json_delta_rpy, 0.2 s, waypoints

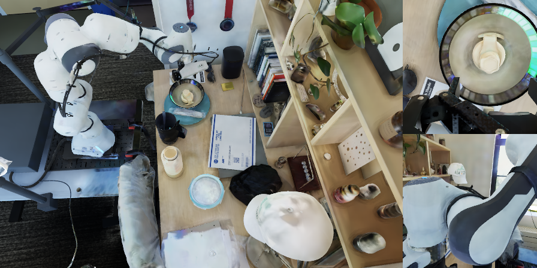R 479 248 177, 3 0 -100, -93 -38 -3, 85. Camera 474 -630 1266, 4 45 -89, 100 -9 0

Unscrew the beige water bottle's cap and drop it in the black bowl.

{"arm": {"position": {"x": -8.8, "y": -2.8, "z": 10.2}, "rotation": {"roll": 0.2, "pitch": 1.7, "yaw": 1.9}}}
